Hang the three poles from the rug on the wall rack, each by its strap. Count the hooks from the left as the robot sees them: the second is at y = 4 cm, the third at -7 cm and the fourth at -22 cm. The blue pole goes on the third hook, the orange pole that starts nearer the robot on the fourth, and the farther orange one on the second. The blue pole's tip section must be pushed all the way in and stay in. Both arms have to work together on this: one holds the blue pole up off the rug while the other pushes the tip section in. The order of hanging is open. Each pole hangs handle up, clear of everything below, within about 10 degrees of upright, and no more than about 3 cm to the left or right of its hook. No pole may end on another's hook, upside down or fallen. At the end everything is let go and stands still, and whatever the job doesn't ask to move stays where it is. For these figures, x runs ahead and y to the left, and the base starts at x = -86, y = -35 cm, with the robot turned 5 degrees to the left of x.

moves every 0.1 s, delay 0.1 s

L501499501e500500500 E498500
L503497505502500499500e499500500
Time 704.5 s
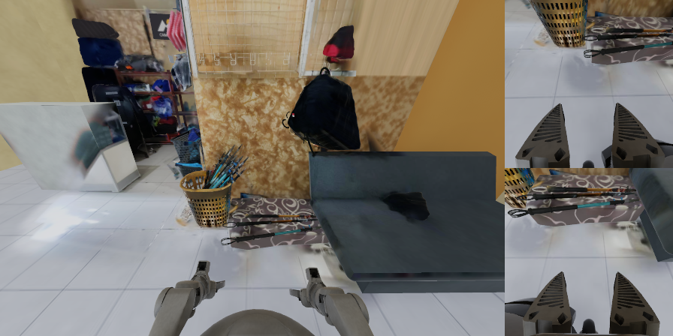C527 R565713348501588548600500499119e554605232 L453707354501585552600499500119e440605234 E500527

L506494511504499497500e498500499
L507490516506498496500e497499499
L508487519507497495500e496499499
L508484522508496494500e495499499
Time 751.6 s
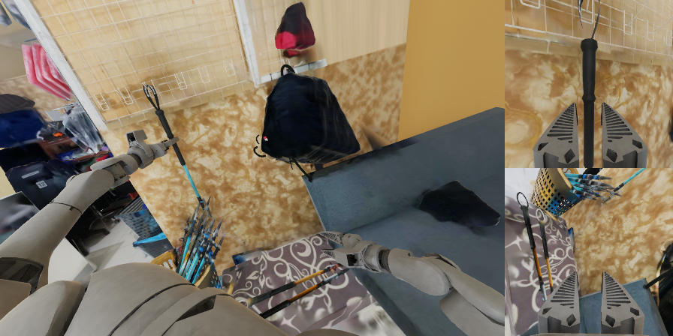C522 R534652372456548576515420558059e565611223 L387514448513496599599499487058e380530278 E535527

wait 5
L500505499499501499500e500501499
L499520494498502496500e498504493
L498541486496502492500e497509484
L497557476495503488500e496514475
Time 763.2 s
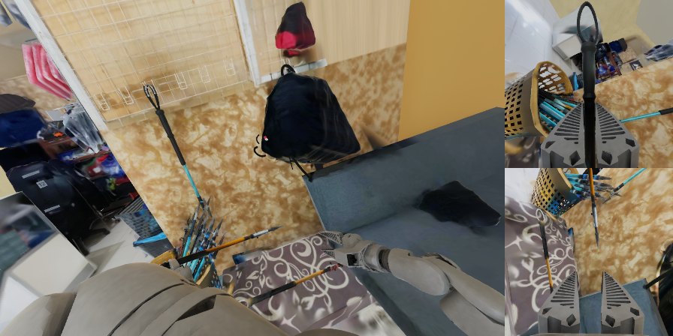C522 R535652372456548576515420558059e565611223 L381613352432514572517408534024e407581228 E535527

L494481494503499503490e499494495
L498495497
L499499499
hold
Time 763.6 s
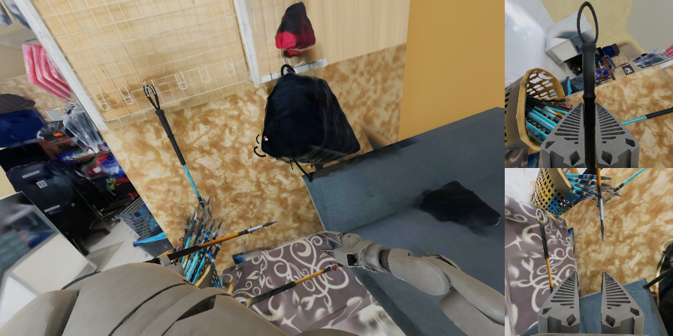C522 R535652372456548576515420558059e565611223 L380608350432510572519407532024e407579226 E535527

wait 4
L499497504500501501490e498499501
L501491518499504503490e492497506
L506483538499509507490e484495514
L512473555499514511490e477493523
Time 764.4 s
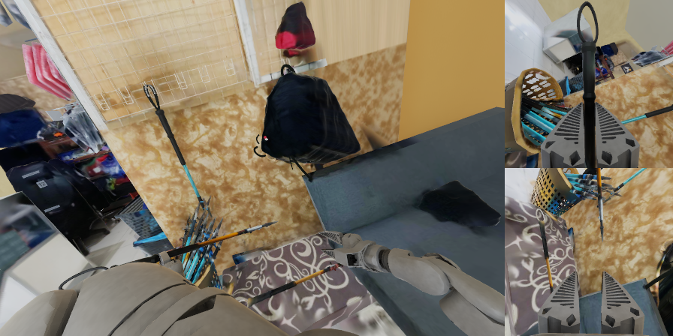C522 R535652372456548576515420558059e565611223 L379605355434508574524408532024e404578228 E535527

L518467568498517514490e472489530
L524458578498519517490e470486537
L531449583498520519490e470483542
L539440584498520521490e471479547
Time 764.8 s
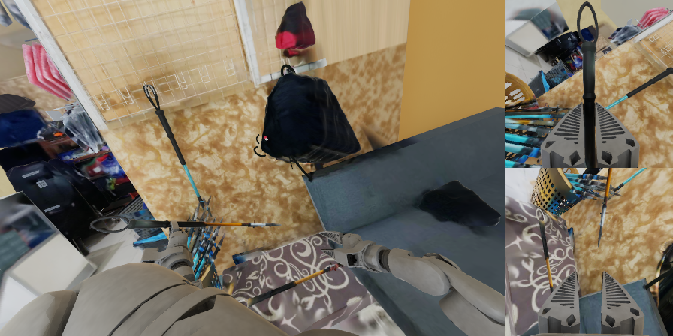C522 R535652372456548576515420558059e565611223 L385589383452497587549416525024e394573240 E535527

L547433581498519523490e474475550
L553426575499517523490e478472552
L558421567500516523490e483470552
L562417556501514522490e488468548
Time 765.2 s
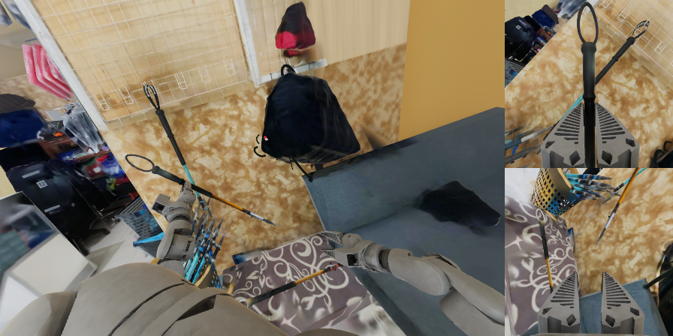C522 R535652372456548576515420558059e565611223 L401559414477487596577437510024e384562259 E535527

L563417544502512521490e493468545
L562419533503511519490e497470540
L557426523503509517490e500472535
L551435513503507515490e502475530
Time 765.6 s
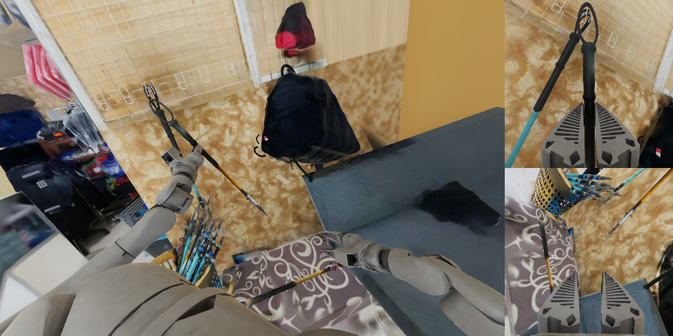C522 R535652372456548576515420558059e565611223 L424524431497479598592462495024e381550275 E535527

L543447507503505512490e503479524
L532461503502503508490e503484518
L519478501501502505490e502491511
L508492501e501497504
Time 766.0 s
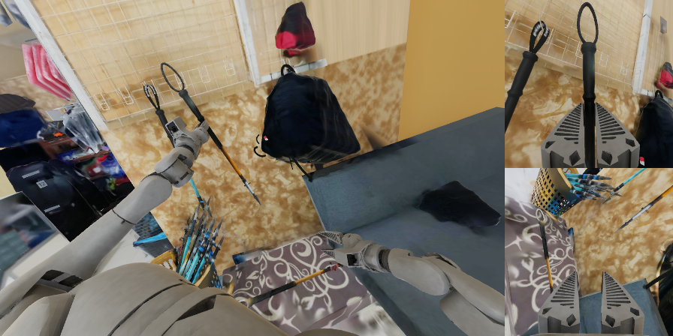C522 R535652372456548576515420558059e565611223 L439503433507476597596476487024e381542284 E535527

L502499501
hold
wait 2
L498500506
L496500512
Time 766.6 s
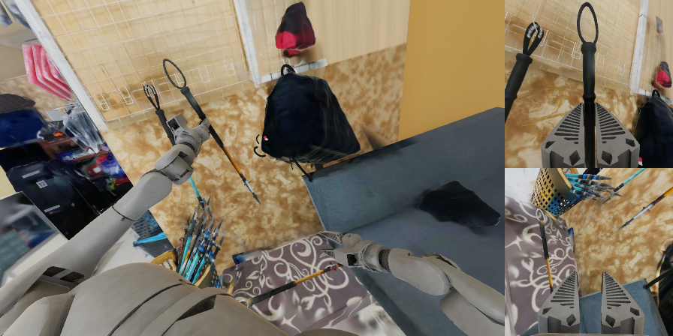C522 R535652372456548576515420558059e565611223 L440502433508475597597477487024e382541285 E535527

L496501515
L496500514
L496499514
L496499514
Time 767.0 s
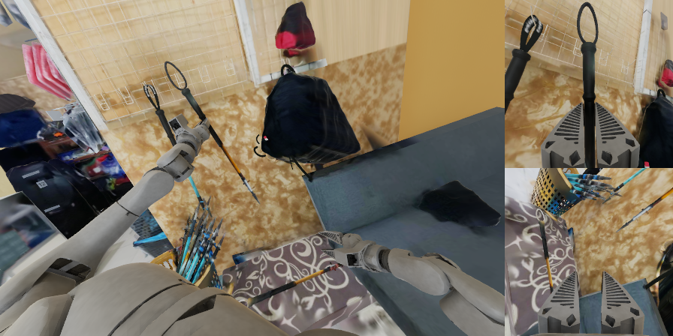C522 R535652372456548576515420558059e565611223 L439503439508476597597477487024e383540288 E535527

L497499513
L496499512
L495499513500500501490
L495499514
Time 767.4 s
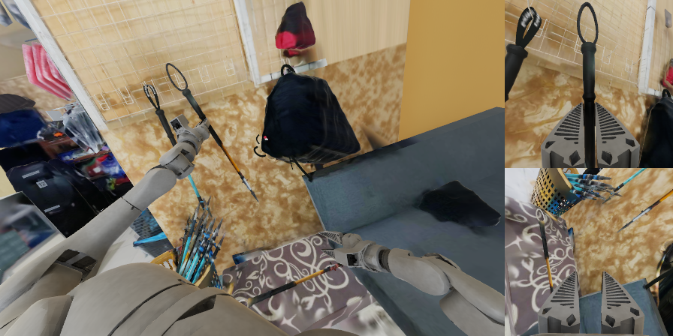C522 R535652372456548576515420558059e565611223 L437503444508476597597478487024e384539291 E535527

L495500514500500501490
L495501514500501501490
L495500514500500501490
L495500512
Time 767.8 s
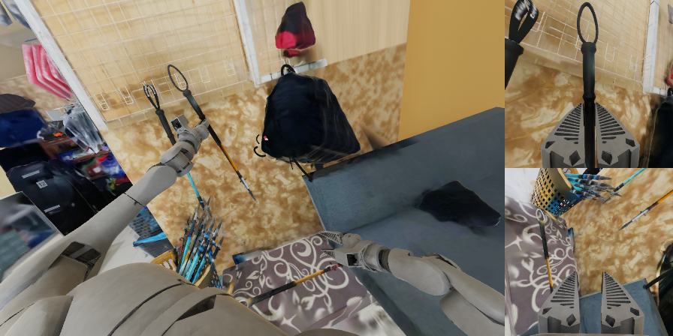C522 R535652372456548576515420558059e565611223 L435503450508476597597479487024e385537294 E535527

L494502508499500503490
L491505507499501504490
L489508507499500505490
L487510507499499505490
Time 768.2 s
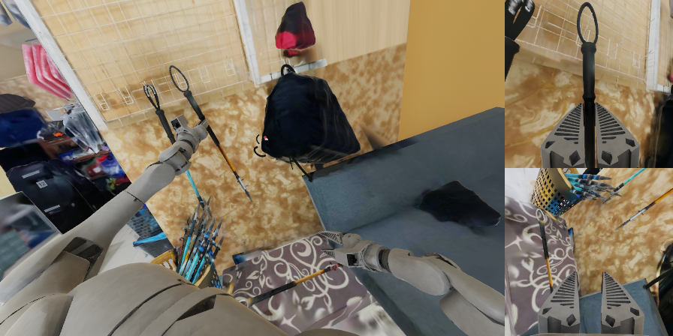C522 R535652372456548576515420558059e565611223 L432504453510477597598483486024e385536295 E535527

L489508506499500504490
L490508505499500503490
L491507502499500503490
L492508500499500504490
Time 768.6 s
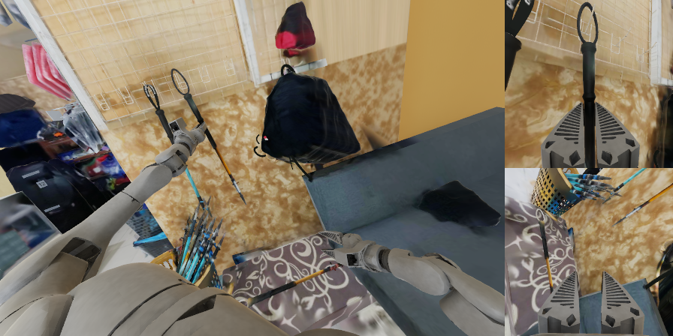C522 R535652372456548576515420558059e565611223 L429507455511479597598488486024e385536294 E535527

L492508500499499504490
L492508500
L494507500499500502490
L494506500500500503490
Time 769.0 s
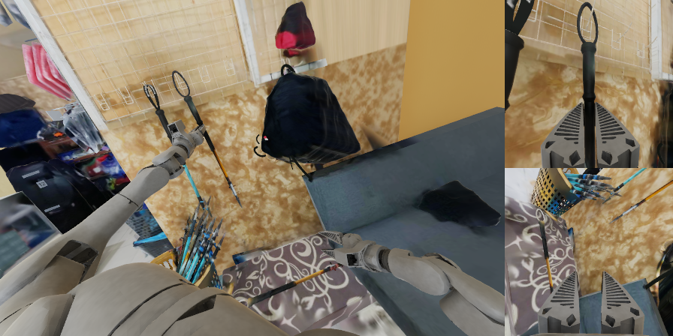C522 R535652372456548576515420558059e565611223 L427509455512480597599491486024e384537293 E535527

L494505500
L494505500499500502490
L495505500
L495505500e500506499
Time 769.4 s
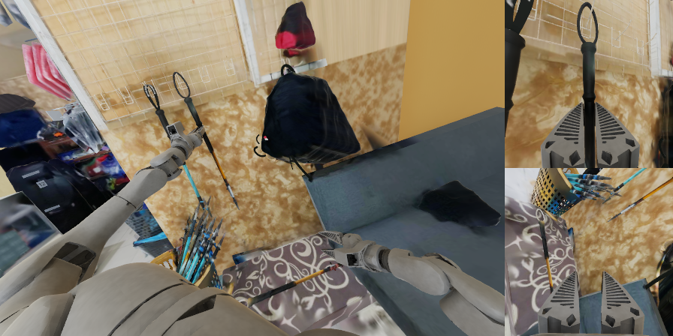C522 R535652372456548576515420558059e565611223 L425510455513481597599494486024e384537292 E535527

L496505500500499502490e500506499
L496501500
L497502500
L497503500
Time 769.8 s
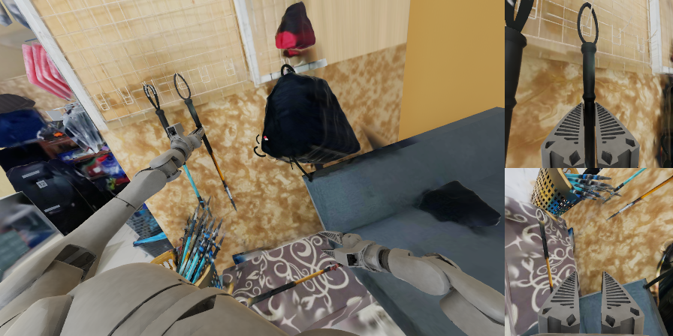C522 R535652372456548576515420558059e565611223 L424512455513482597599496486024e384538291 E535527

L496502499500500501490
L496503499
L495503500499499501490
L495504501
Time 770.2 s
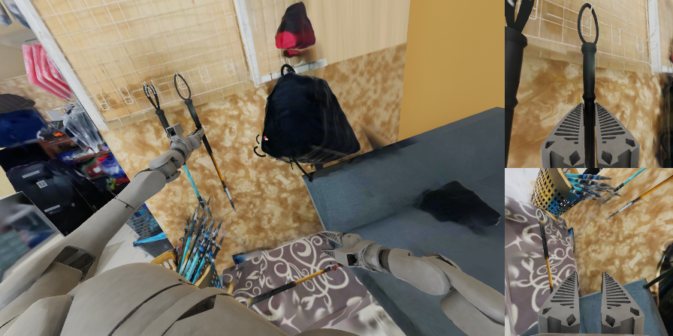C522 R535652372456548576515420558059e565611223 L424512455513482597599497486024e384538291 E535527

L496505500499500501490
L496505500
L494504500500499502490
L494504501
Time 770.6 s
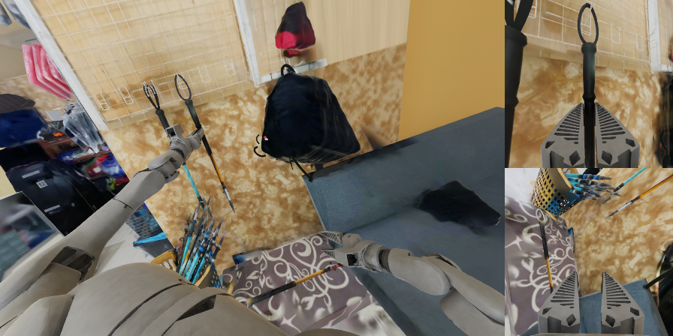C522 R535652372456548576515420558059e565611223 L423513455514482597599498486024e384538290 E535527

L496504501
L497503501
L497502500
L497502500
L497502500
L497502500
L497502500
L498501500
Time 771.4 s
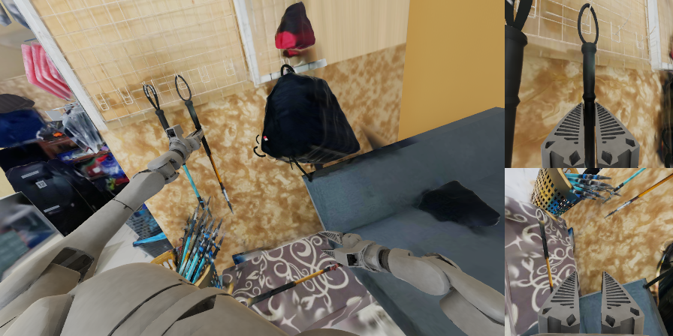C522 R535652372456548576515420558059e565611223 L422514455514482597599499486024e384538290 E535527

L498501501
hold
hold
hold
hold
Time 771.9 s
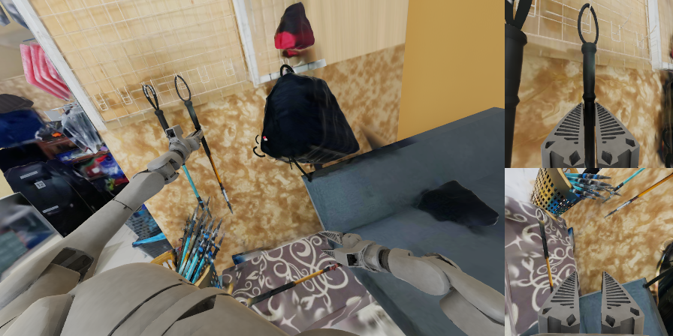C522 R535652372456548576515420558059e565611223 L422514455513482598599499486024e383538290 E535527

L500500500499500500536
L501500500499500500536
L502500500500500500531
L503502500500501500506
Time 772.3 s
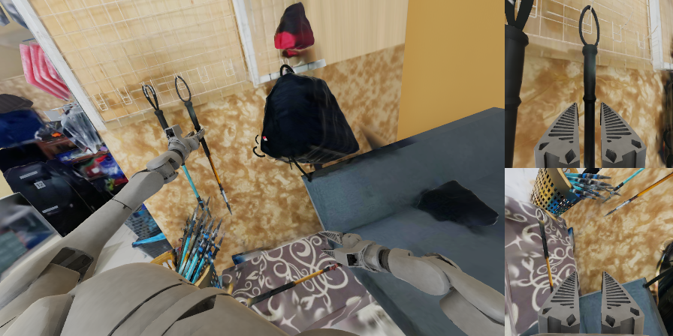C522 R535652372456548576515420558059e565611223 L421513455512483598599499487055e383538290 E535527

L503501500
L502500500
hold
L502501499
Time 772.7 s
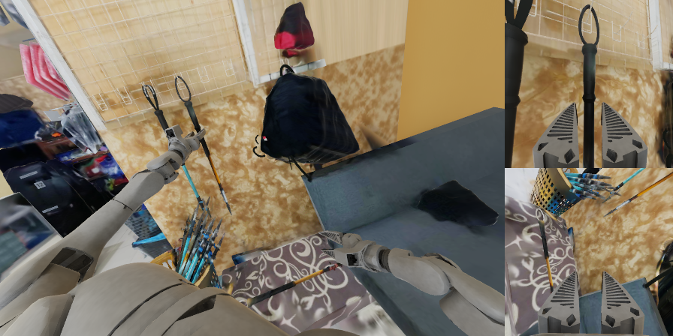C522 R535652372456548576515420558059e565611223 L421514455513483598599499487058e383538290 E535527

L502501499
L502500500
L503500500
L503500500
L503500500
L503500500
L502500500
hold
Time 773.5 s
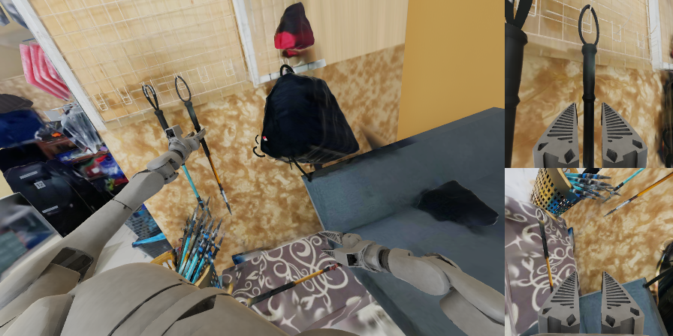C522 R535652372456548576515420558059e565611223 L421514455513483598599499486058e383539290 E535527

L501508498499500499500e499503498
L500528493497502495500e497510491
L500553485494504489500e495520482
L501574476491505483500e495530474
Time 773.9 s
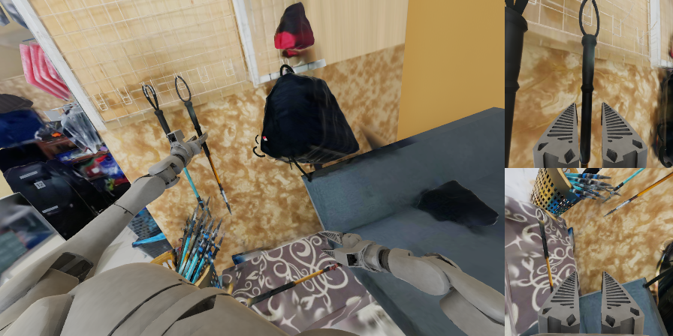C522 R535652372456548576515420558059e565611223 L423523453515486598598493484058e383542287 E535527

L505586467490505476500e497539467
L510590457490504469500e501546461
L518586450490503464500e507552455
L525575446491502459500e515554453
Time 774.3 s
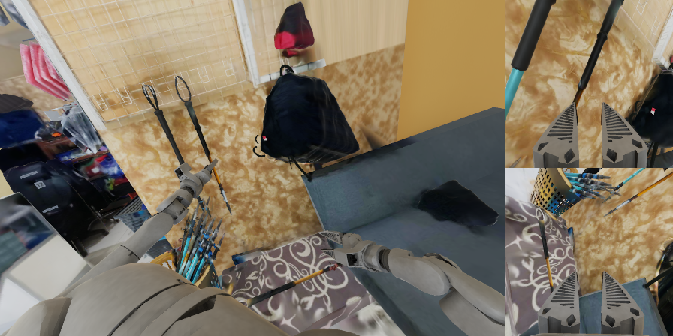C522 R535652372456548576515420558059e565611223 L428561439520495598587455480058e383557275 E535527

L529559445492500456500e523554452
L529543449493497455500e530551454
L529529455494495456500e535546458
L524516462495494459500e536539464
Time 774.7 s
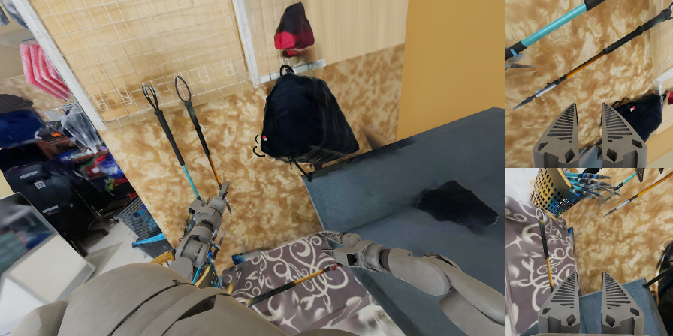C522 R535652372456548576515420558059e565611223 L443586417518497598544411489058e392578257 E535527

L518507470497494465500e534530470
L512502479498495474500e528522478
L505500489499497484500e518513487
L500498496500498493500e508505495
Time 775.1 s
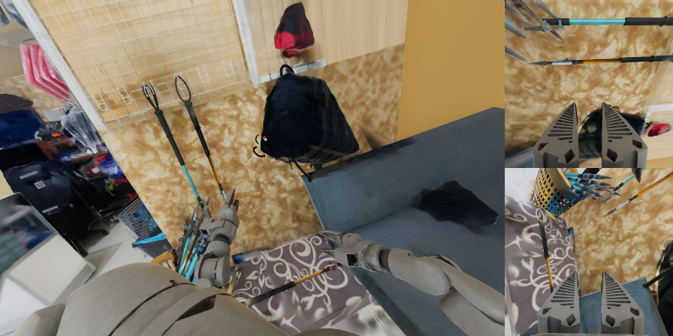C522 R535652372456548576515420558059e565611223 L452590406510495599502400495058e404589247 E535527

L499498499
L499498500
hold
hold
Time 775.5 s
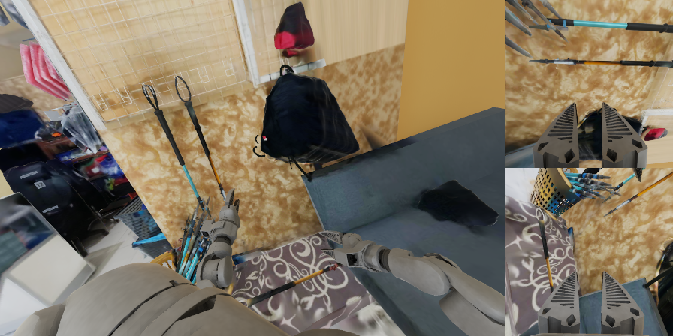C522 R535652372456548576515420558059e565611223 L452590406509495599498400495058e406590246 E535527

hold
L500507502498500499500e500501502
L503531506494500497500e502505507
L509563511488500494500e506510515
L514591513482500492500e509514523
L520612510478499492500e511517529
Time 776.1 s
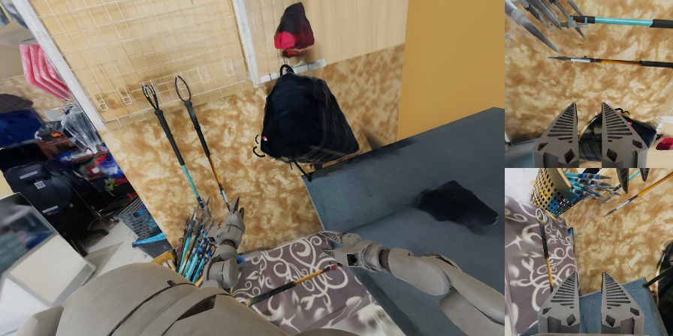C522 R535652372456548576515420558059e565611223 L454609408509507599492401508058e407593250 E535527

L526628503475499493500e514518535
L529638494473500494500e516517539
L528639484472500496500e517515541
L522635473471499499500e518513543
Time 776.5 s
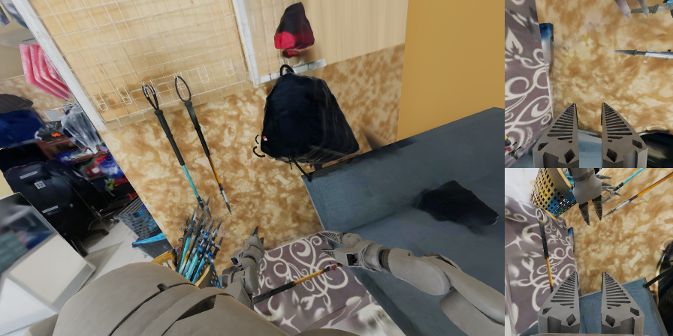C522 R535652372456548576515420558059e565611223 L466664406512543589482412545058e413600263 E535527

L512624466472498501500e519510543
L499608463474498504500e518507541
L488591463477497506500e517504537
L479572467481496506500e515502533
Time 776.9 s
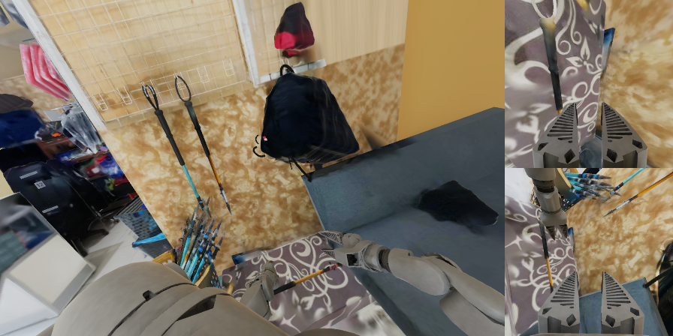C522 R535652372456548576515420558059e565611223 L471715389509576565481437576058e420604279 E535527

L475554473485497506500e512500527
L477536481489497506500e509499520
L485519490494498504500e506499513
L493506498e502499506
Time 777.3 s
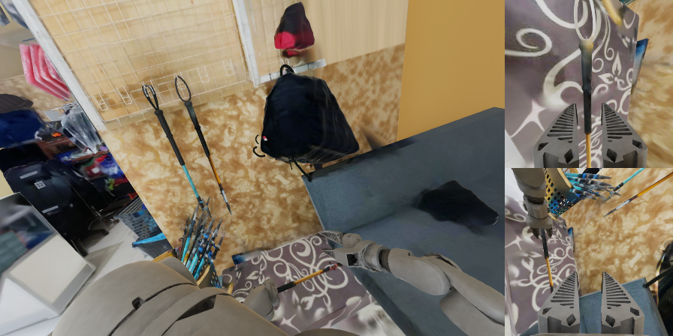C522 R535652372456548576515420558059e565611223 L463736377500587548482452586058e425604288 E535527

L497501500
hold
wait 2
L498506502500499501495
L497512505499498502495
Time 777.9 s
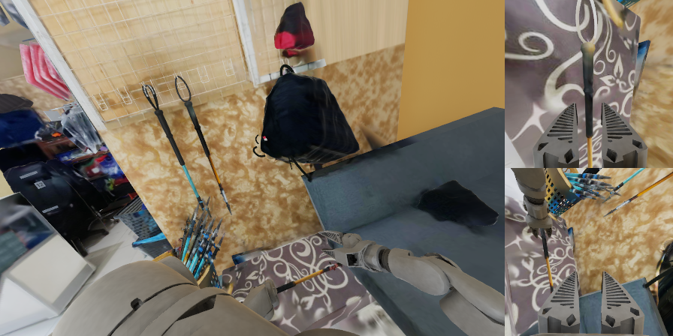C522 R535652372456548576515420558059e565611223 L462737377499588548482453586057e426604290 E535527

L501513506499498502500
L503512508500498502500
L503509506
L503509506500500501494
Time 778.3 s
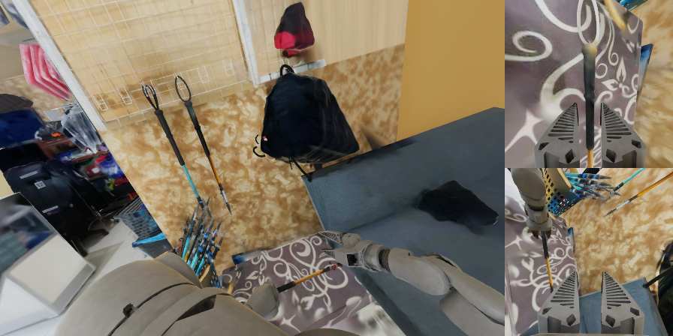C522 R535652372456548576515420558059e565611223 L460743379494588547481453586053e432605295 E535527

L503510506500500500494
L503510507
L503506505
L503505504500500500493
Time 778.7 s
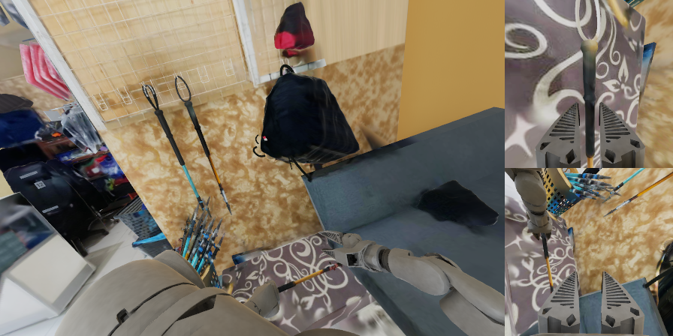C522 R535652372456548576515420558059e565611223 L460746381493588547481453586048e437605298 E535527

L503506503500501500493
L503505504500501499488
L503503505501500499491
L502503506501500500487
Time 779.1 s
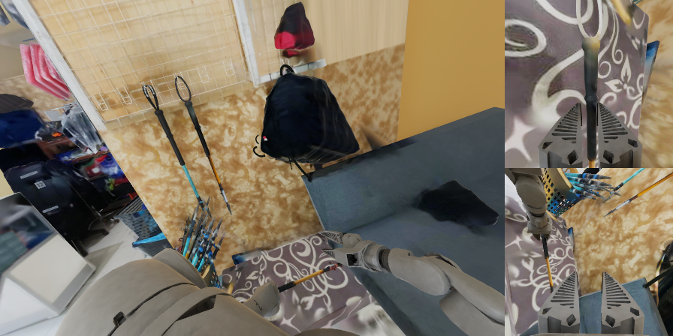C522 R535652372456548576515420558059e565611223 L460748381493589546482454587034e439605300 E535527

L502503505500500500491
L502502503500500499472
L502501501500500499474
L501501499500500499475
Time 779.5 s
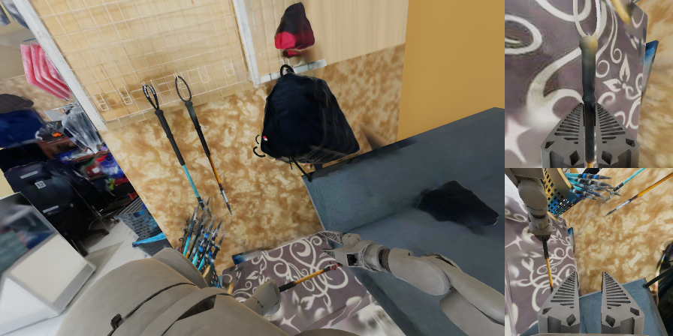C522 R535652372456548576515420558059e565611223 L461749383493588546482453586025e440605301 E535527

L501500499500500500476
L501500499500500500476
L500494499
L499489498500501501490
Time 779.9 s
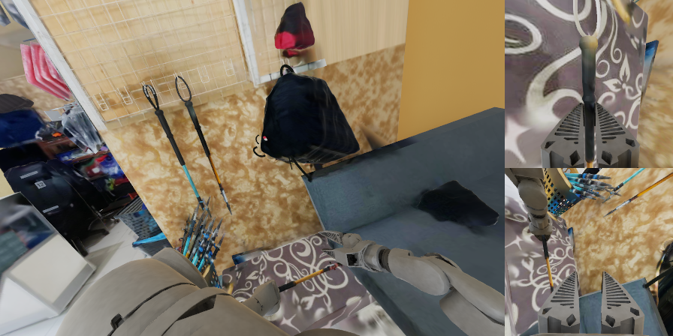C522 R535652372456548576515420558059e565611223 L461748383493588546481453586025e440605301 E535527

L497492499
L498492499500500502490
L500488499
L501485500499500502490
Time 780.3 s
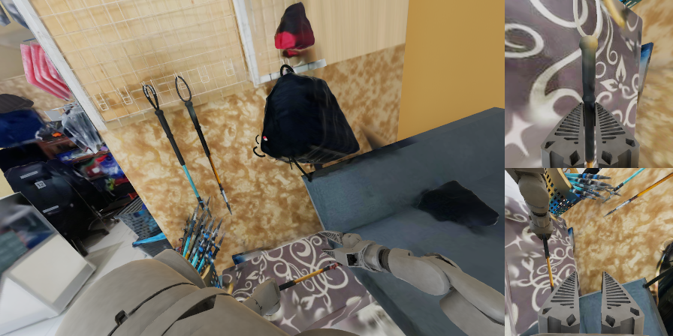C522 R535652372456548576515420558059e565611223 L461744383492588546482453586025e437605299 E535527

L498491499
L499497501
hold
hold
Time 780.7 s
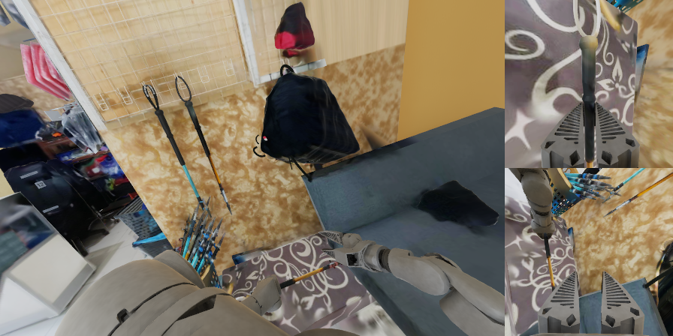C522 R535652372456548576515420558059e565611223 L460741382491589546483453587025e435605298 E535527

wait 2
L494499494e494500494
L477496480500497501490e481500481
L455492464499494503490e468498468
L444487453498493504490e461494462
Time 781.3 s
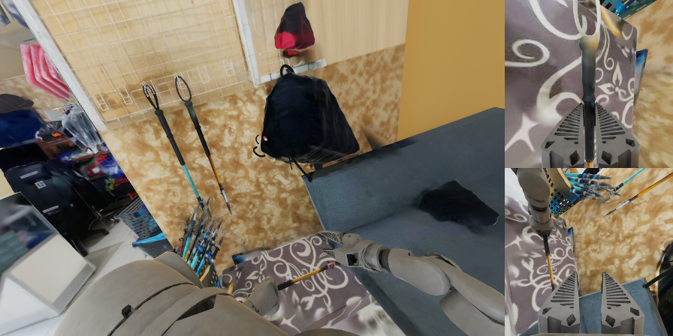C522 R535652372456548576515420558059e565611223 L455740378489588546481453586025e430605293 E535527

L448485454498494504490e462491464
L463488467499496503490e474492475
L483496482e488496488
L495499494
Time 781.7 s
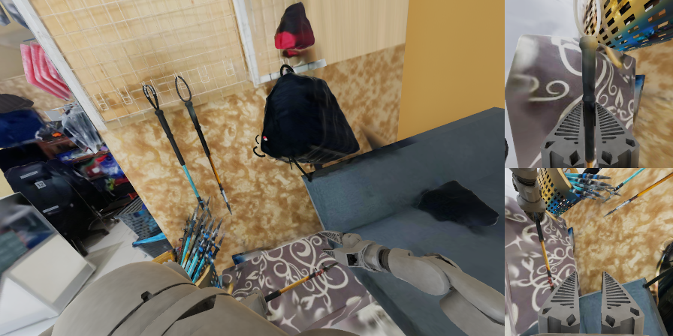C522 R535652372456548576515420558059e565611223 L438734365482588543477453585025e419602282 E535527

hold
hold
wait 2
L498501498e499500498
L496502492501499498490e496499489
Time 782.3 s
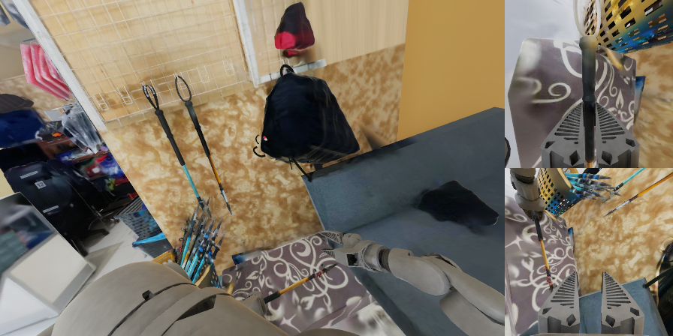C522 R535652372456548576515420558059e565611223 L438734364481588543477453585025e417602280 E535527

L492504484502498495490e491498475
L485505474503496493490e487495462
L472502467504495493490e484491451
L456496461506493494490e481484442
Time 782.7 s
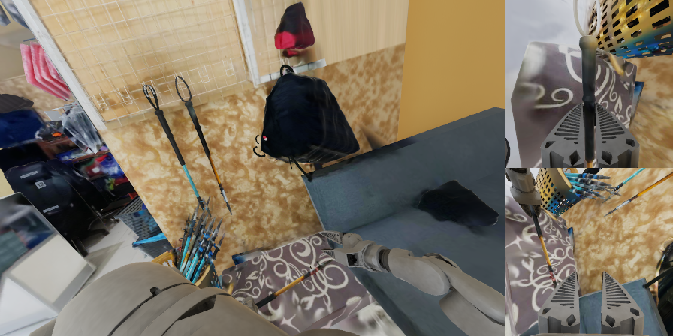C522 R535652372456548576515420558059e565611223 L431734359485587547469451581025e413600270 E535527

L435485457508492496490e479475434
L415471453510491498490e479465429
L395453449512491502490e481454426
L382433445513491507490e485444428
